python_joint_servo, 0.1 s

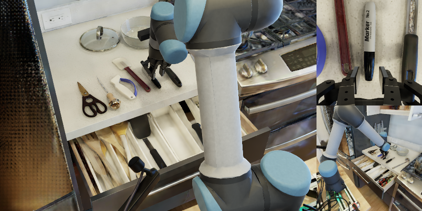R joints -191 -61 105 -145 -89 -14, 649 11 66, 19 -2 -98, 5 -100 3, 28. Camera -374 508 982, 65 -32 -69, -44 -90 0
arm.servo_j([-3.340, -1.060, 1.830, -2.534, -1.552, -0.246])
arm.gripper.move(0.028)

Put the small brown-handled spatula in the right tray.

arm.servo_j([-3.341, -1.063, 1.829, -2.535, -1.552, -0.247])
